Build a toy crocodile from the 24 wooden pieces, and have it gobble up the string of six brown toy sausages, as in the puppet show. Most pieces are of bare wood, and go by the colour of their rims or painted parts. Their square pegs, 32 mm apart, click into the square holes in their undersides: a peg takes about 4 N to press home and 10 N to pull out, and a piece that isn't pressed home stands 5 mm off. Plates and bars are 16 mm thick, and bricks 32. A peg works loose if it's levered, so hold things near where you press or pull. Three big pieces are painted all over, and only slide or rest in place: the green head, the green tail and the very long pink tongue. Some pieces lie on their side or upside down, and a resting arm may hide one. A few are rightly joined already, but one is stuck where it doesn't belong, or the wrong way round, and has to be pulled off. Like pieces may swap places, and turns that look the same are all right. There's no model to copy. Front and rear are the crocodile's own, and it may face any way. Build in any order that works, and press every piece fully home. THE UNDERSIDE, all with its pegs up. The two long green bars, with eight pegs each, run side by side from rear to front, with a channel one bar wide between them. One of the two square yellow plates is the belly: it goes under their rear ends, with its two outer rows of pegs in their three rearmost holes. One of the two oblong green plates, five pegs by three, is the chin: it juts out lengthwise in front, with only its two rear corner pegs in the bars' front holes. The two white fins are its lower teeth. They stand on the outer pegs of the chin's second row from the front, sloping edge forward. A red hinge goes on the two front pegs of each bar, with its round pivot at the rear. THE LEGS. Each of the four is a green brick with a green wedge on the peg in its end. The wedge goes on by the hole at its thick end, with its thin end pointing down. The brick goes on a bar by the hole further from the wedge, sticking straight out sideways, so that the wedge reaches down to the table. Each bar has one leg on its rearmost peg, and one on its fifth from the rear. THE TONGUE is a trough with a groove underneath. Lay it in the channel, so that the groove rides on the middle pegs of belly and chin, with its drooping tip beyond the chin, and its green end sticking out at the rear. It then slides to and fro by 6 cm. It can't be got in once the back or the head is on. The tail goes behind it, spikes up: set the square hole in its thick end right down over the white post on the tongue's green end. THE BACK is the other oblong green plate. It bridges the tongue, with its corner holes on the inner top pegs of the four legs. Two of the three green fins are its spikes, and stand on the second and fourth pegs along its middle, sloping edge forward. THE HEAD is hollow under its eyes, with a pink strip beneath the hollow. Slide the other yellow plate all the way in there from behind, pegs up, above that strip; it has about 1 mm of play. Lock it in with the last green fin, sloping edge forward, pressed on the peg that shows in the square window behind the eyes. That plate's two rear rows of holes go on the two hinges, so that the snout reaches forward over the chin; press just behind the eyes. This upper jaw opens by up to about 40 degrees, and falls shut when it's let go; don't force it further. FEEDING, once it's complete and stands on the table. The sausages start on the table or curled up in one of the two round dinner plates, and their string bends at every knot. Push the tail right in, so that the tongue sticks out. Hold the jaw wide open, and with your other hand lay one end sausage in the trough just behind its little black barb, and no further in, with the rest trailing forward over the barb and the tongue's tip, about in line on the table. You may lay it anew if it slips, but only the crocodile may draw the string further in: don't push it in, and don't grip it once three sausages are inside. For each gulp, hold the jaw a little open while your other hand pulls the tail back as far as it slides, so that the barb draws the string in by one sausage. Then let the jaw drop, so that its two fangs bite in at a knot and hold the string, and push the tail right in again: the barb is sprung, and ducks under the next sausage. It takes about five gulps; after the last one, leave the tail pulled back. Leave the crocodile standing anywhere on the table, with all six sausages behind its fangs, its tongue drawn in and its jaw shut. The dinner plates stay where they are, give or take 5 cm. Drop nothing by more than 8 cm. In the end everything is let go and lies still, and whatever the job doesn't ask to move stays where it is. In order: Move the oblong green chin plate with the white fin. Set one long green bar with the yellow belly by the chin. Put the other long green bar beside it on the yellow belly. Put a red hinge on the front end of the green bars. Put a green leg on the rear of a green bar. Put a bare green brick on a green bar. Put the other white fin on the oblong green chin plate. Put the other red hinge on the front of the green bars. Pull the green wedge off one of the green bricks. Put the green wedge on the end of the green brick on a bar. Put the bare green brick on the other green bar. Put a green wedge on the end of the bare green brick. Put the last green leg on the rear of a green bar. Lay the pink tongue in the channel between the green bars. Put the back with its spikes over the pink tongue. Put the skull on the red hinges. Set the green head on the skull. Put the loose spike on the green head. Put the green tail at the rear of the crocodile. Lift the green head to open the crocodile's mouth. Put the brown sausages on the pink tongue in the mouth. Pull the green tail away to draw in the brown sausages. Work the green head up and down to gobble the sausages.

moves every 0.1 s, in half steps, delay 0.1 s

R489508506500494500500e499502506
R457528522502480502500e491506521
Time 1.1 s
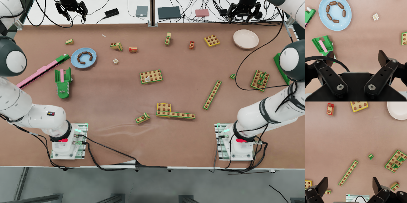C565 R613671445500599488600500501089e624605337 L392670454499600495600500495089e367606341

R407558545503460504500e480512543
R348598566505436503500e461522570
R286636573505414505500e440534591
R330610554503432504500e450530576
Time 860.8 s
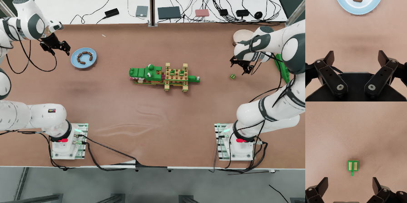C565 R642752424500600500568500426089e629606340 L356708427500600500600500498088e364603313

R499504504
R501504504
R501504504
R501504504
R501504504
R501504504
R501504504
R501504504
R501504504
R501504504
R501504504
R501504504
R501504504
R501502504
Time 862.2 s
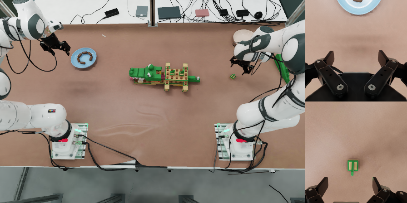C565 R642753424500600500568500427089e629606340 L356708427500600500600500498088e364603313

hold
hold
hold
hold
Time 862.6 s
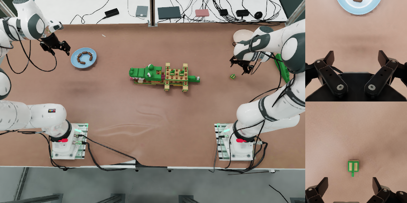C565 R642753425500600500568500427089e629606341 L356708427500600500600500498088e364603313

hold
R502522498500500500460
R504544497500500500460
R503564495500500500460
R503578493498500500461
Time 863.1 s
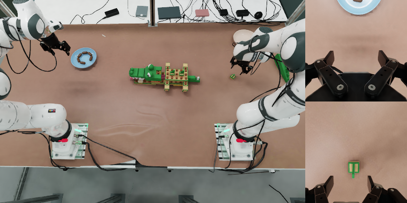C565 R642756426500600501567501426056e629607344 L356708427500600500600500498088e364603313

R503572492498500500477
R501562494498498500486
R500536498
R498516500
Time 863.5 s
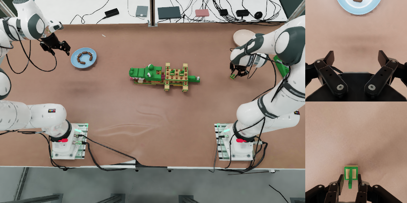C565 R643766424500600499567499426032e630610351 L356708427500600500600500498088e364603313

R498502502
R496496503
R496496503
R496496501
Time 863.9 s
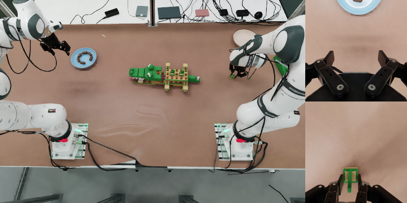C565 R643767425500600499567499426032e630611353 L356708427500600500600500498088e364603313

R496496501500500500468
R496496499500500500468
R496496499500500500470
R498498498500500500486
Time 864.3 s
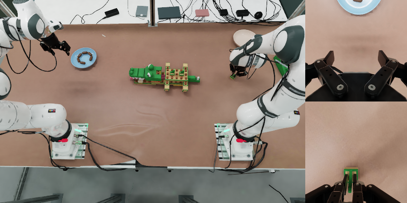C565 R643767425500600500568500426006e630611353 L356708427500600500600500498088e364603313

R498498498500500500494
R500498498500500500494
R500498498500500500494
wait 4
R500488498
R500478498
R500450498
R499424496
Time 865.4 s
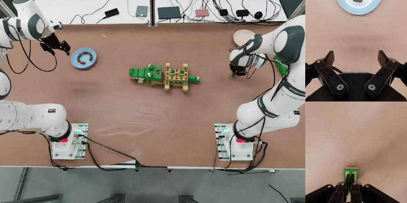C565 R642766425500600500568500426006e630610351 L356708427500600500600500498088e364603313

R501396492
R503378492
R505404491
R509440491
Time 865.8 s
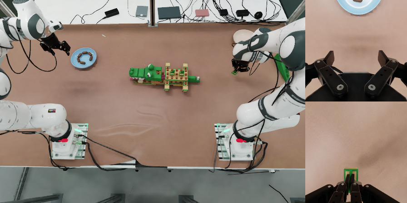C565 R641751426498600501568502427006e629606342 L356708427500600500600500498088e364603313

R512476488
R512500486495502495494
R512508484495502495494
R512506486495500495494
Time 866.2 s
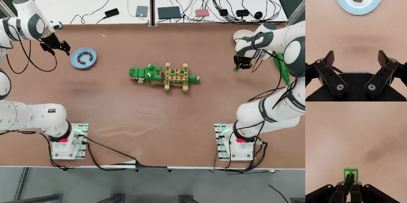C565 R641748426498600501568502426006e629605336 L356708427500600500600500498088e364603313

R511504490497500494494
R508502497
hold
hold
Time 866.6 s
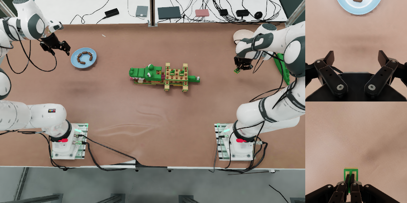C565 R643748424500600500568500426006e629605336 L356708427500600500600500498088e364603313

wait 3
R491498507500496500494e499500504
R473496520500484500494e495502511
R445492540500464500494e491504521
R408488562500442500494e483508535
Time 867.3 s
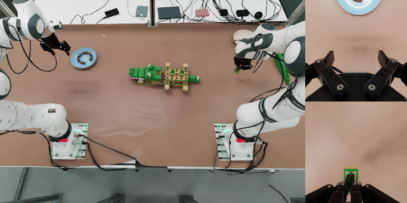C565 R640748425501600500571500430006e628605337 L356708427500600500600500498088e364603313

R370484581500420500494e475512550
R331486593498402500494e465518564
R297488595498386500494e452524575
R266492588496376501494e439528581
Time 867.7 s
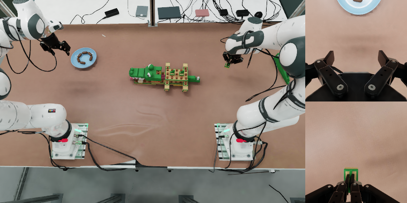C565 R618743436501600502594500467006e624606340 L356708427500600500600500498088e364603313

R244492575496368499494e426534579
R227494553496362499494e416538575
R215494530498360498494e406540566
R301500518498400498494e430534548
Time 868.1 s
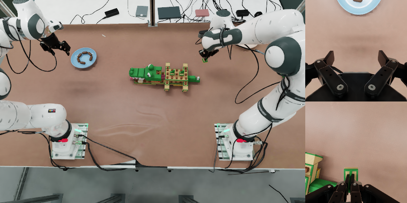C565 R576740442500600502594499535006e614609347 L356708427500600500600500498088e364603313

R298500498498402498494e427534541
R291498477496394499494e422536531
R265494455496384501494e413540525
R252494432496384501494e407542515
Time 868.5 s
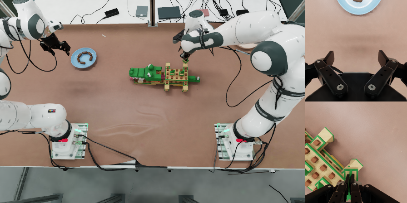C565 R545738438501600501564499577006e603613350 L356708427500600500600500498088e364603313

R267498422496394501494e411542511
R305504425496408501494e420540507
R354506442496428501494e436534507
R406508467498450500494e455528510
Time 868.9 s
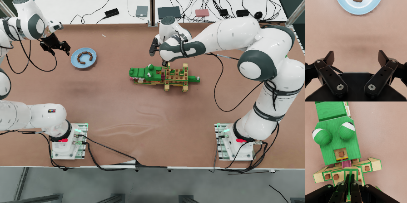C565 R512736424500600501520499598006e593617350 L356708427500600500600500498088e364603313

R450510491498470500494e474520514
R479510505498482500494
R489508510496488501494
R491508509496492501494
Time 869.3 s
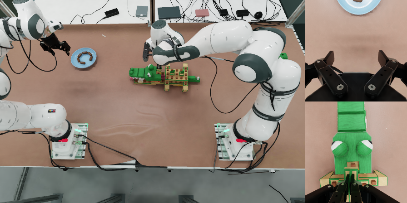C565 R507736421500600502511498599006e589618349 L356708427500600500600500498088e364603313

R491508509496492501494
R491508509496492501494
R491510507496494501494
R490508503
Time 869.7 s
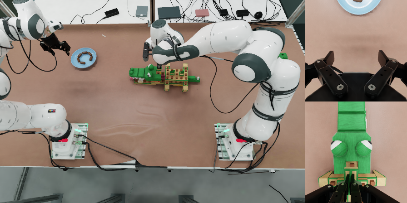C565 R507736423501600501508499600006e589619350 L356708427500600500600500498088e364603313

R492504499
R493500495
R497498494
R499496494
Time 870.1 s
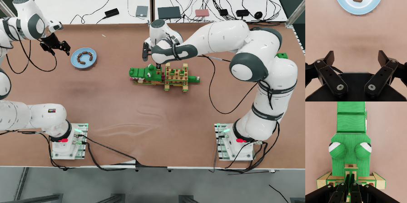C565 R506737423501600500507500600006e588620352 L356708427500600500600500498088e364603313

R501496496
R501496496
R501496496
R501496496
R501496496
R501496496
R501496496
R501496496
R501496496
R504498497
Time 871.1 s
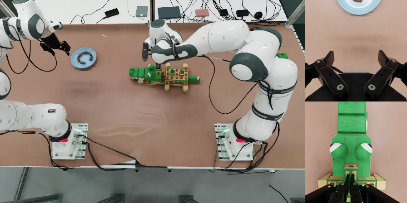C565 R506737423501600500507500600006e588620352 L356708427500600500600500498088e364603313

R504498497
R504500497
R504502497
R504502497
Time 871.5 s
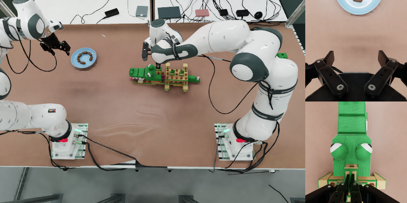C565 R506737423500600500507500600006e588620351 L356708427500600500600500498088e364603313

R504502497
hold
hold
hold
hold
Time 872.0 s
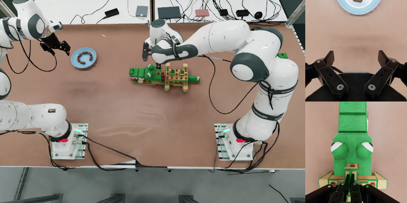C565 R506737422501600499507501600006e588620351 L356708427500600500600500498088e364603313

hold
R498508502
R498516502502500502494
R498520502
R497524505504500501494
R497524507
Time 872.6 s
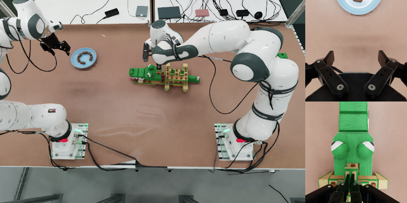C565 R507738422500600499507501600006e589620351 L356708427500600500600500498088e364603313

R495524507
R493522509
R491518509
R491516509
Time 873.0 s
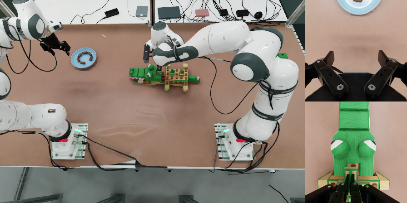C565 R508740421500600500507500600006e589620351 L356708427500600500600500498088e364603313

R490514512
R490514512
R490514512
R490514512
R491512509
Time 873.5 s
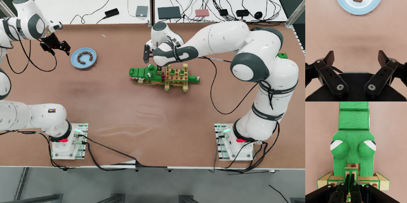C565 R507740422500600500507500600006e588620351 L356708427500600500600500498088e364603313

R493510507
R495506507
R495502507
R495498505
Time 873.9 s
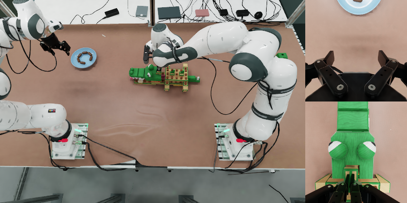C565 R507742422500600500507500600006e588621352 L356708427500600500600500498088e364603313

R497496505
R498496502
hold
R504500501
